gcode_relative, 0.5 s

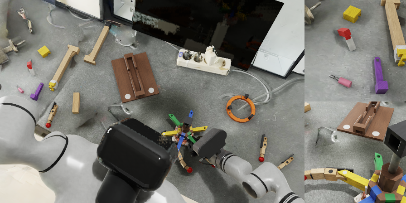R 282 -60 53, 24 59 -77, 93 -37 1, 12. L 79 537 56, 49 13 -86, 25 -97 -1, 36. Camera 2 -65 1013, 32 19 -93, 51 -86 0

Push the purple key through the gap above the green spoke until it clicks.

T1 G91 G1 X0.0 Y0.0 Z0.0 A0.0 B0.0 C0.0 S0.0
T2 G91 G1 X2.1 Y0.3 Z-0.2 A0.0 B0.0 C0.0 S36.3
